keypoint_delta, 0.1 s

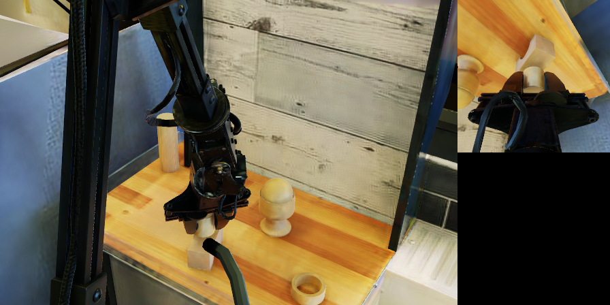R -30 450 541, -12 89 43, -96 1 -28, 28. Camera 507, 0 55 84, 100 0 0

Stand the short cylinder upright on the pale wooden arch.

R502505497491502491511502498
